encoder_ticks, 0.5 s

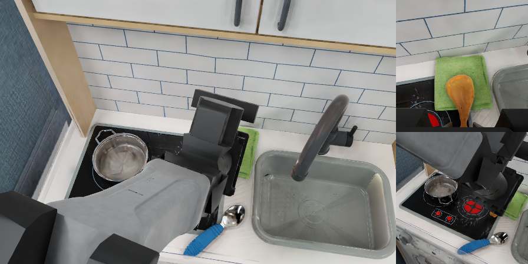R joints -14 101 52 1 -2 -2, 397 -95 99, 65 -13 -74, -19 -98 1, 30. Camera 95 -108 679, 55 8 -83, 15 -99 0
1889,3201,2644,2059,2026,2021,30

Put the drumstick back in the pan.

1891,3266,2689,2053,2035,2032,30
